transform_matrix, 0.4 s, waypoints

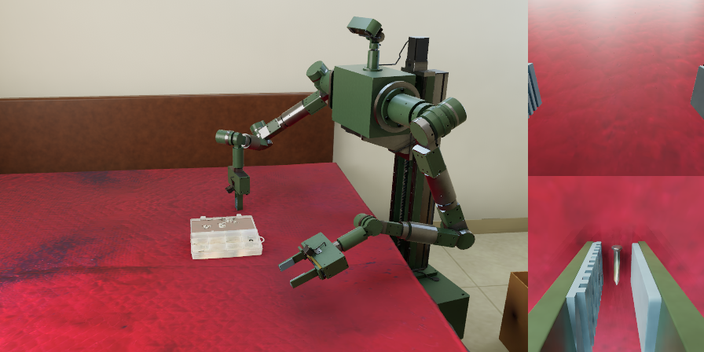R 398 -300 12, 0 1 -100, 1 -100 -1, 16. L 464 391 91, 93 -1 -38, -1 -100 1, 86. Camera 983 1618 874, -32 -88 -34, -94 34 0
right matrix: 1.000 0.013 0.003 0.398 0.013 -1.000 0.008 -0.300 0.003 -0.007 -1.000 0.012; gripper: 0.016
left matrix: 0.376 -0.007 0.927 0.464 0.004 -1.000 -0.009 0.391 0.927 0.008 -0.376 0.091; gripper: 0.086

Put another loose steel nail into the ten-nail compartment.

right matrix: 1.000 0.015 0.005 0.398 0.015 -1.000 0.008 -0.300 0.005 -0.008 -1.000 0.013; gripper: 0.000
left matrix: 0.374 -0.007 0.927 0.465 0.003 -1.000 -0.009 0.393 0.927 0.006 -0.374 0.094
